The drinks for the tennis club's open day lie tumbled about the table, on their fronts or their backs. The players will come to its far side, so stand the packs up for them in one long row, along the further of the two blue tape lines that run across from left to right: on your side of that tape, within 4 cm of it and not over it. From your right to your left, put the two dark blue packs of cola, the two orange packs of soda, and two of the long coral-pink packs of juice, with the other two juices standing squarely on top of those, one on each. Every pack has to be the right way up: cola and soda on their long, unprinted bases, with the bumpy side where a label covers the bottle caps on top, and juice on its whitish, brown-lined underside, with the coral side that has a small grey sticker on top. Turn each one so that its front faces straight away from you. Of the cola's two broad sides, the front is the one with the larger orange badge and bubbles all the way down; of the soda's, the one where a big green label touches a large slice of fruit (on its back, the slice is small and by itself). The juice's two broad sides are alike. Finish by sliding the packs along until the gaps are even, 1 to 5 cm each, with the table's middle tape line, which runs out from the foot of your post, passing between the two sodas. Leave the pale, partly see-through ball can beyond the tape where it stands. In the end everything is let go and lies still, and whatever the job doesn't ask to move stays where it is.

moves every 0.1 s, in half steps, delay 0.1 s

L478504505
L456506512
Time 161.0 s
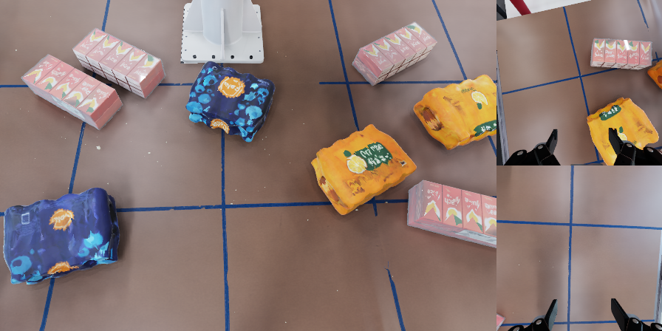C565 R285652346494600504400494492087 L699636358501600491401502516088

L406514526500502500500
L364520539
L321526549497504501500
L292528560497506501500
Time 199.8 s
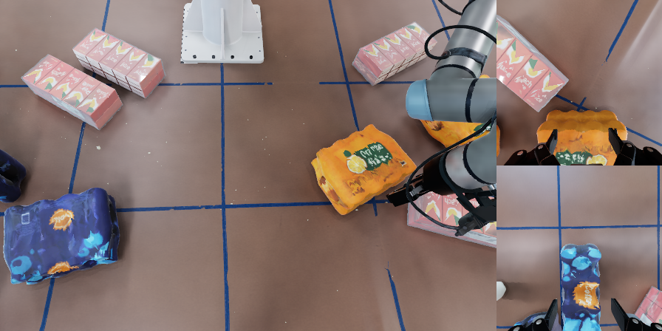C565 R337651327500600500497500600087 L596666314491598515414500450088

L504660491
L503678493
L492646512
L484610528
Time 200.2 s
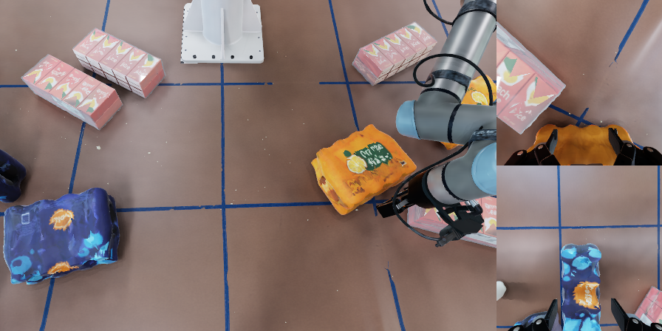C565 R337651327500600500497500600087 L596683313491598515414500450088

L478568554500488500500
L475538575500474500500
L475520599500458500500
L467508615500444500500
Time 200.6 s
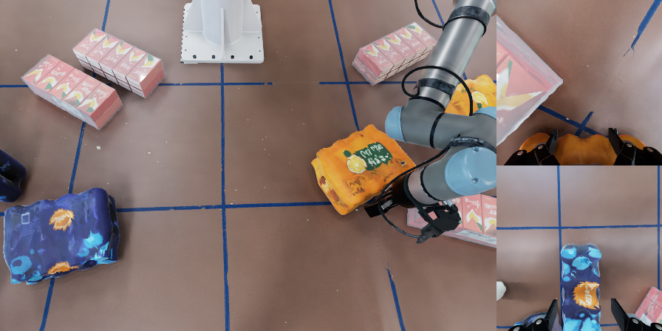C565 R337651327500600500497500600087 L594694318491599514416500446088

L457504626502436501500
L449500629502430501500
L439500626500428500500
L431498625500426500500
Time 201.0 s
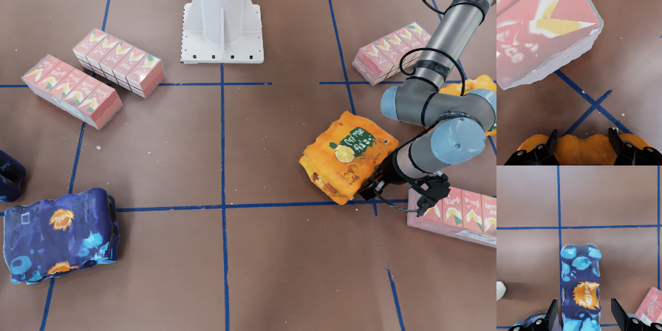C565 R337651327500600500497500600087 L590695332487599512432500427088

L419498618500426500500
L411498615499426502500
L400496607499424502500
L392496601499424502500
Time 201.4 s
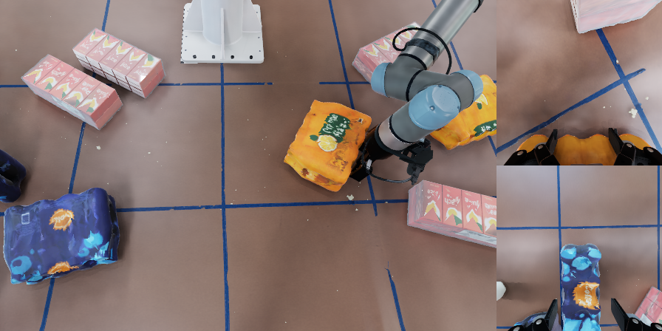C565 R337651327500600500497500600087 L581695347485599507458500409088

L381496591499422502500
L372496582499420502500
L362496569499424502500
L355496557501426503500
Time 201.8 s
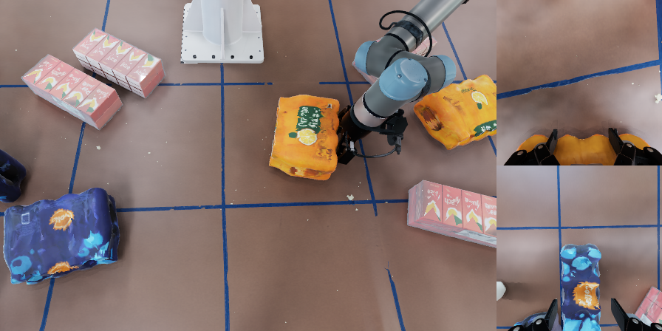C565 R337651327500600500497500600087 L569695357483599502485500401088

L351496533502446501500
L345496512501464503500
L343496493500480500500
L341496484499490502500
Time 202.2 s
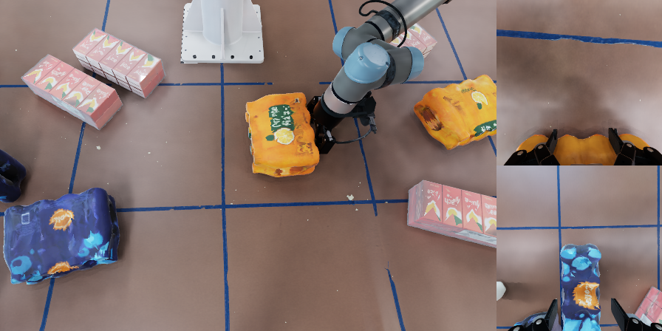C565 R337651327500600500497500600087 L550695363483599498513500401088

L342498477
L341498475
L341498475
L342498473
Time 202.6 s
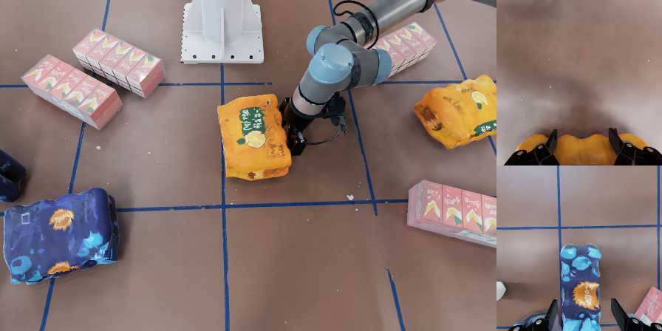C565 R337651327500600500497500600087 L532695361483598497516500401088

L342496473
L342496473
L343496471500504500500
L344496469500508500500
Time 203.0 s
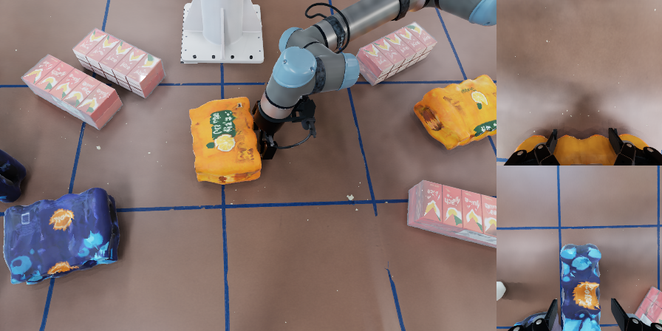C565 R337651327500600500497500600087 L515695358483598497516500401088

R525500508498494499500 L346496459500526500500
R549502514495490497500 L349496450500544500500
R606504529488474492500 L351496446500560500500
R653506542482460487500 L351496446500570500500
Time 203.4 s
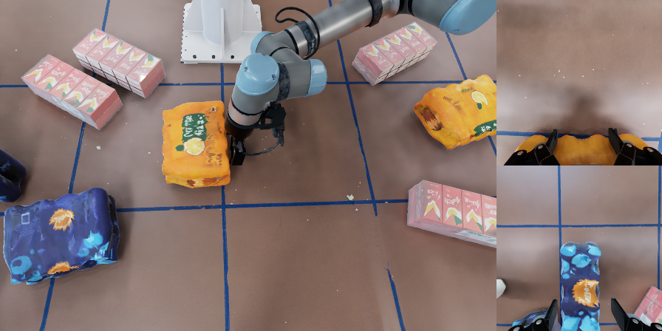C565 R340651328501600499495501600087 L495695353483599499507500400088

R699508556475442479500 L364494455499564502500
R729510564468426474500 L376492467499556502500
R748510570464412469500 L421468475499538502500
R759508576458404467500 L463446480499524502500
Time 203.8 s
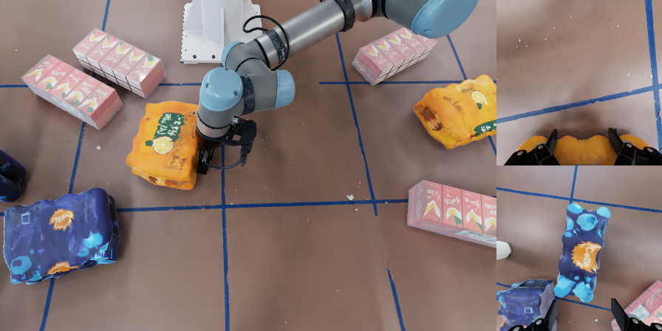C565 R361652333509599491474511596087 L479695348483599504481501402088

R764508578457398464500 L489414486497510507487
R766506579454394462500 L502390487494502513487
R768506580456396463500 L506384487487494532460
R768506580456398463500 L512390488483490545460
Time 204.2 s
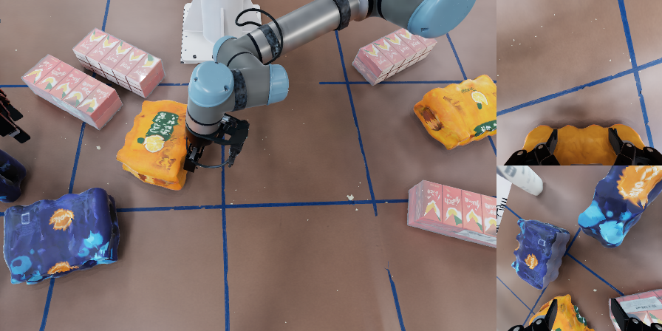C565 R392653341529594482441532574087 L475687347481598504474499403081

R762506579460408468500 L517394484477484562460
R753508577463418471500 L520396481473482574460
R715506566471436477500 L522404482476482568460
R678506554479452483500 L524410483479484561460
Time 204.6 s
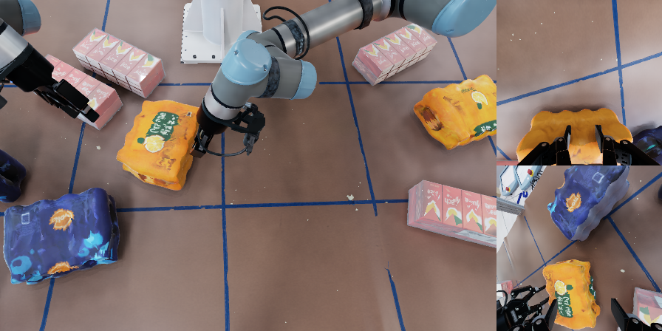C565 R423654350549585482424552539087 L476675345459591494481485403042

R620504538487470489500 L519434487486488542464
R575502523492482494500 L514454489491492527466
R540500513495490496500 L511474492495496515480
R520500505499494497500 L505486494497498507493
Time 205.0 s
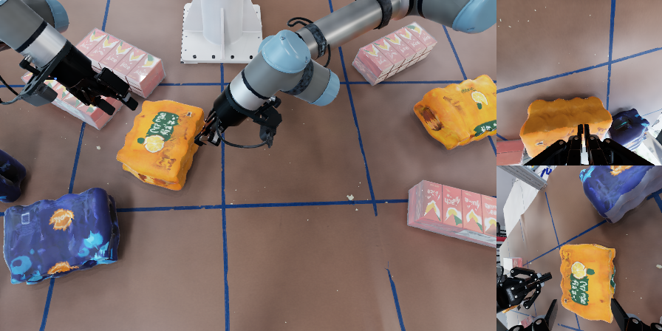C565 R440655356556581484422558523087 L478666344442580486490476403004

R510500503 L505492494
R505500503 L503494495
R502500501 L503496495
L502498496
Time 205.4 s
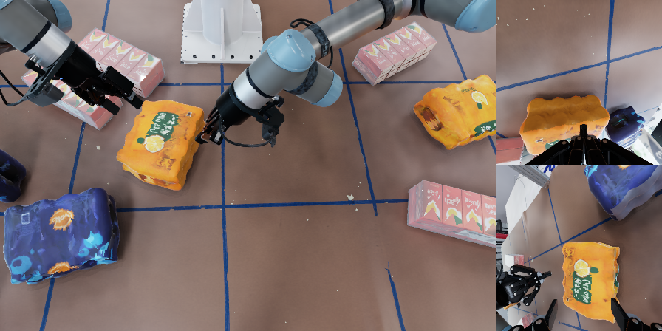C565 R442655356557581485422559522087 L479665344440579485491475404001

hold
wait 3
R497518501 L504518500
R495534502499502502500 L506534501
R494572504 L509572500
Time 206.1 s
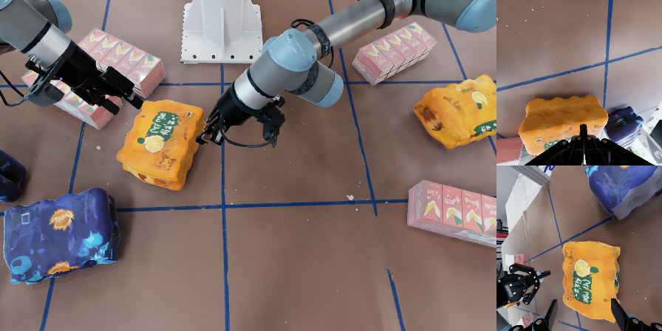C565 R442655356557581485422559521087 L479665343440579484491474404001

R495606506 L508606502
R497626507 L505628504
R497636505 L500636504
R500612504 L497610505
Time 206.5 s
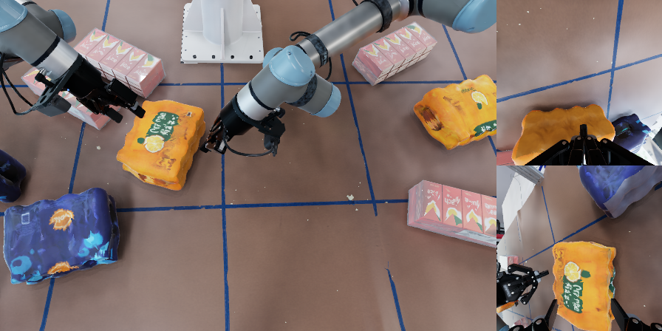C565 R441666356556581484422558522087 L481676342441579484491474404001

R500586504 L497584505
R518554500 L482552509
R534530494 L464530514
R539516492 L460516514
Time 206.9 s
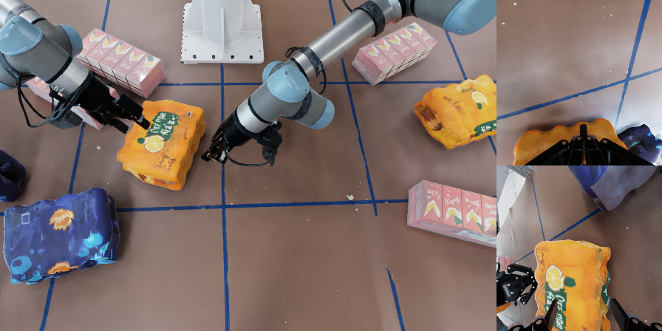C565 R441677356556581484422558522087 L480687343441579484491474404001

R541508493 L459508516
R534500494501500503500 L472506511
R529492496501500507500 L483508507501502503500
R529480496503500512500 L493510505
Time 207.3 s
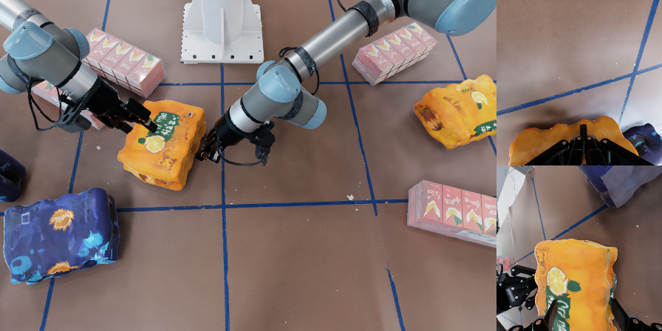C565 R446678355556581484422558522087 L476688344441579484491474404001

R531470495505500518500 L498510504502502505500
R537460493507500523500 L503510504503502508500
R543452489508500528500 L507508503502500510500
R550448488509500533500 L508508502504500511500
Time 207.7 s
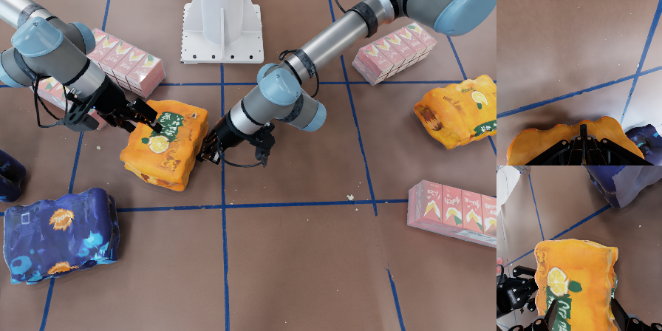C565 R448676355549586486417551524087 L477690344439578485491475404001

R555446487509498536500 L511508501504500511500
R562446487510498538500 L513510502503502512500
R567446486512498539500 L513512502503502512500
R571448485512498539500 L513512502503502512500
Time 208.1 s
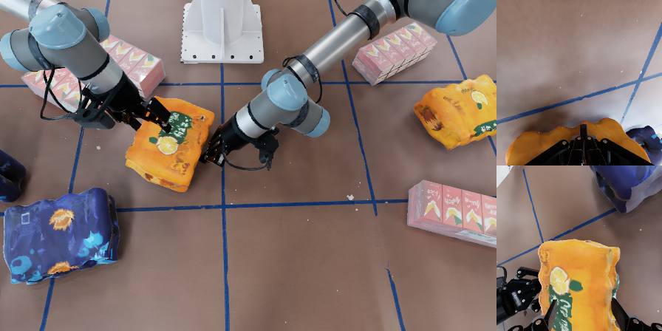C565 R454671353536593490411537525088 L478691343436576485493475403001

R574450485512500539500 L513514502505502513500
R577456484512500539500 L513512500505502513500
R577460484510500538500 L514510498503502512500
R572468484511500537500 L520506496502500510500
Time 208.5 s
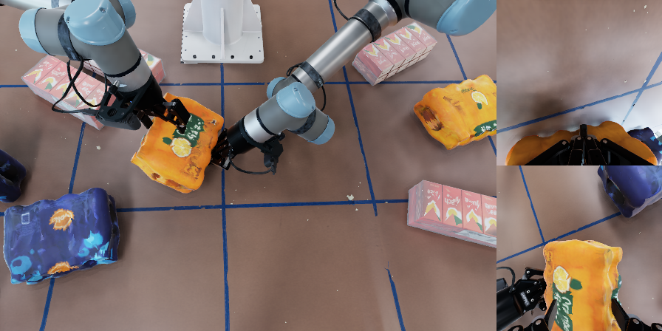C565 R462665350520598495406520527088 L481693343433573487494476403001

R572472484509498536500 L525504494502500505500
R572474484508498528500 L543498489
R574476485507498521500 L556494485
R578478484505498513500 L587474484
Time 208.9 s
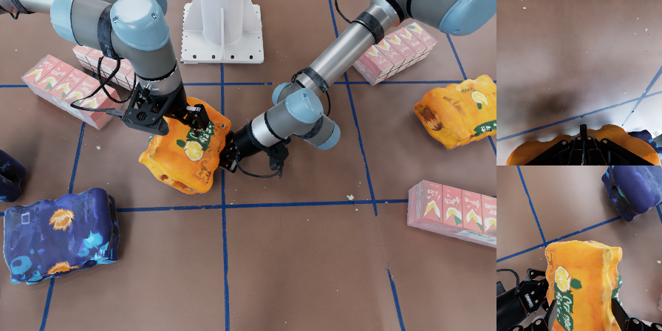C565 R470662348505600499404505528088 L485694342431571487494477403001

R581480484503500508500 L614454484
R588480483 L638440484
R591480482 L655434486
R594484479 L649432490
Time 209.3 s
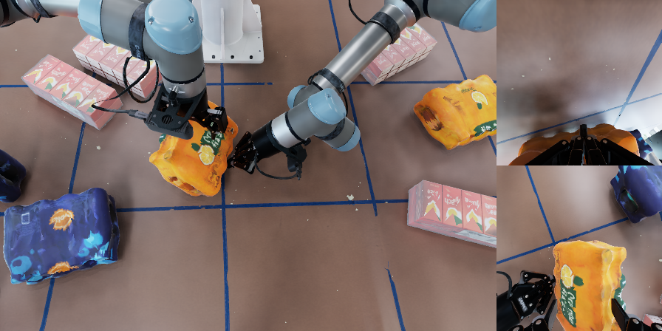C565 R479659345501600500404500527087 L497690340431571487494477403001

R597486478 L636432494
R600492477 L605440499
R601498475 L581448503
R579478483 L566440529500500500517
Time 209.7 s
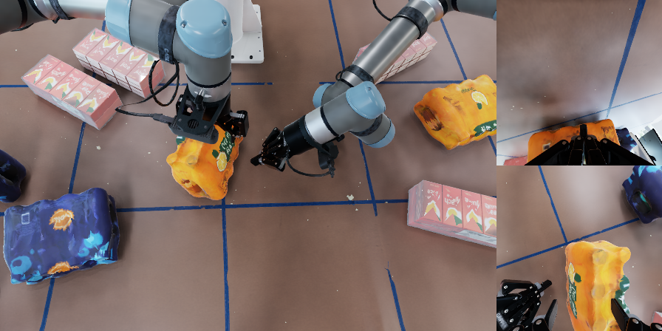C565 R491658342500600500404500528087 L513682338431571487494477403001

R556456489 L559432553500500500517
R525438499 L569402591500500500540
R500426504 L582376626500500500540
R477432507 L592358646500500500540
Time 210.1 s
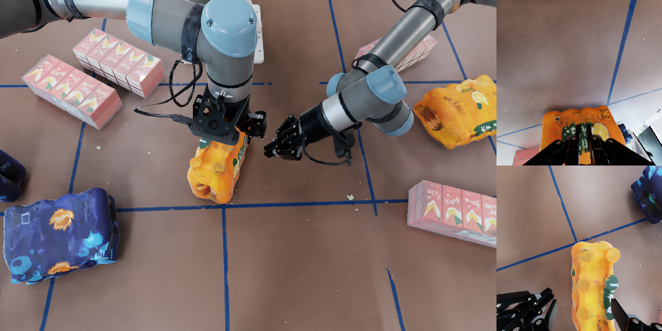C565 R498654341500600501404500528087 L521674344431571487494477403016

R464440509 L596348660500500500540
R469460509 L584366645500502500540
R474478508 L569386624502502501540
R484488506 L547422587502502501534
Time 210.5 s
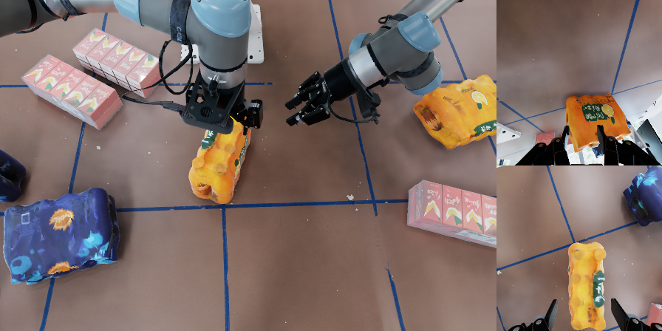C565 R495647341500600500404500527087 L533657361431571487494477403056

R492494503 L527452555500500500530
R495498502 L514474531500500500517
L506488516500500500507
L502496510
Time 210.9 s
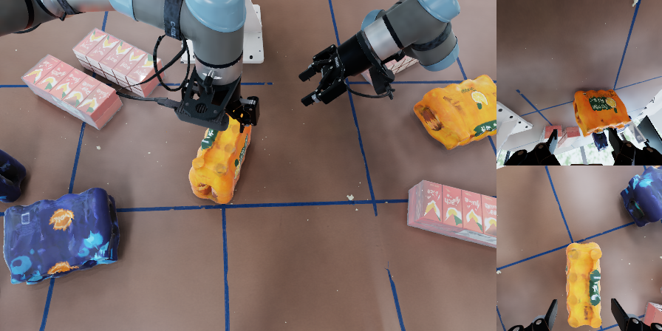C565 R494645342500600500404500527087 L537649369431571487494477403087

L499498506
L500500504
hold
hold
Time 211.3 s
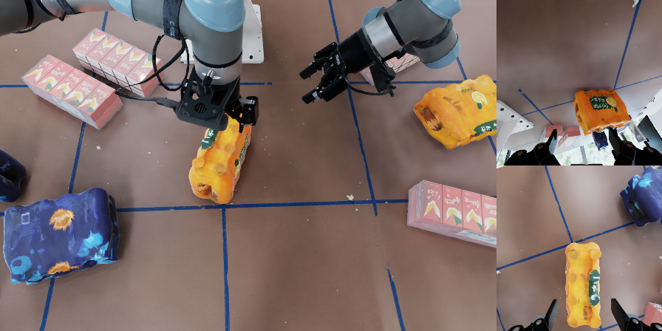C565 R493645342500600500404500527087 L537649370431571487494477403088

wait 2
R501518507500498500500
R500536513
R500572513
R498606513
R498612508
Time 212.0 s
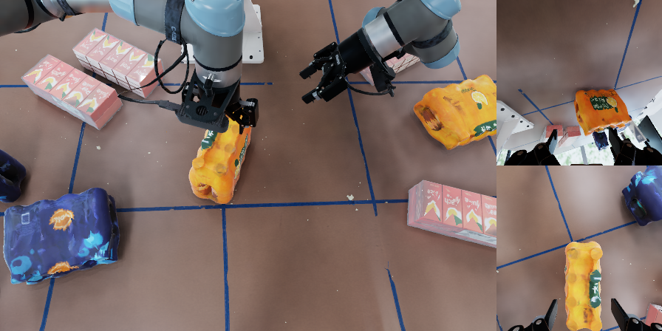C565 R493649343500600500404500527087 L537649370430571488494477403088

R499608506
R497580505
R498552504
R498528504500498500478
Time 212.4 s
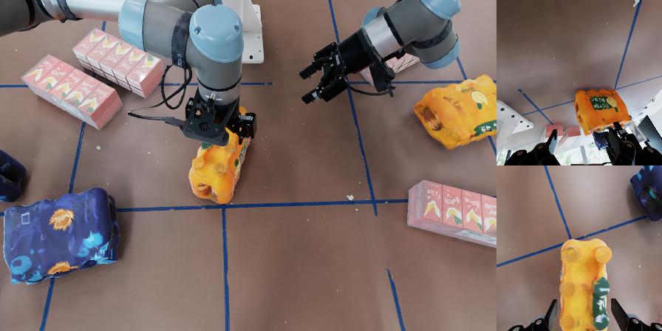C565 R493661343500600500404500527087 L537649370430571488494477403088

R498514504500498500478
R501506503500498500478
R501504503
R496498494500504500482
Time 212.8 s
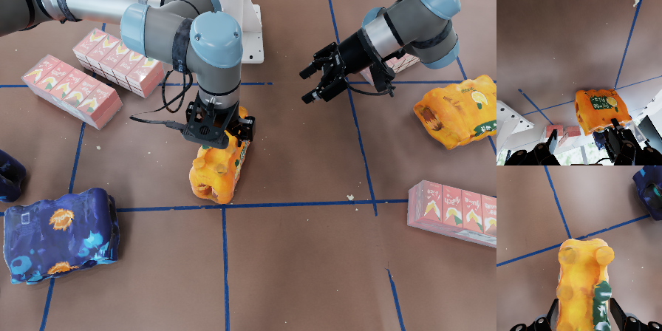C565 R493664343500600500404500526084 L537649370430571488494477403088

R495496482500510500484
R497498470500516500486
R497498456500524500486
R497498447499530502486
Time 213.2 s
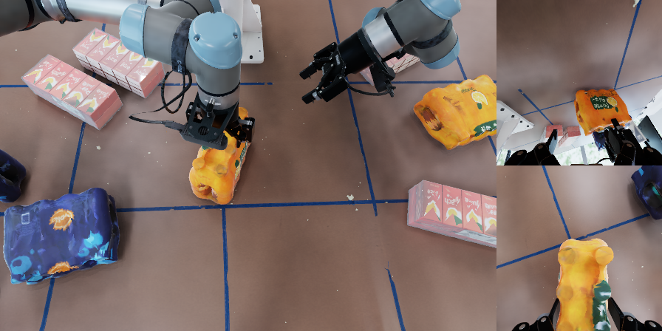C565 R493663343501600501404500528080 L537649370430571488494477403088

R495498442499534502490
R495500440499538502490
R495500440499540502490
R495500440499542502490 L522502504497506501500
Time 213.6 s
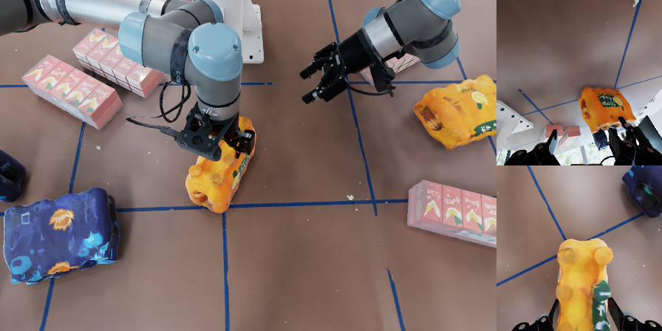C565 R493663336501600500409500541080 L537649370430571488494477403088

R495500440500544500490 L545504508494510499500
R495500442500546500490 L600506517485526495500
R495500442502548501490 L648510525475540492500
R495500442501550503490 L694512531462558486495
